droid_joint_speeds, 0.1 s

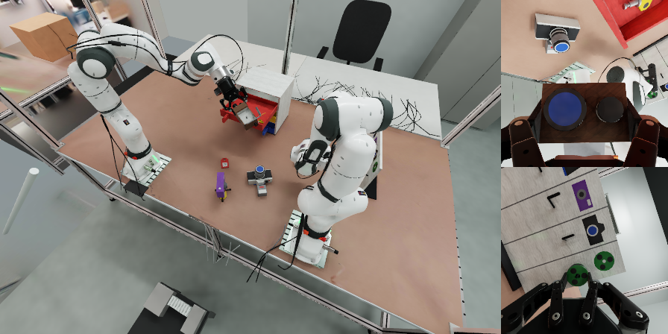R joints 28 7 1 -158 -68 89 96, 314 -643 188, 13 -99 -8, -33 -12 94, 48. L joints -20 -6 -23 -126 -60 124 -58, 311 15 355, -27 -70 -66, 79 -55 26, 73. Camera -466 -403 1069, 53 25 -81, 43 -90 0

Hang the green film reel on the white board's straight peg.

[-0.02, -0.01, 0.01, 0.00, 0.00, 0.00, -0.01, 0.91, 0.00, 0.00, 0.00, 0.00, 0.00, 0.00, 0.00, 0.63]
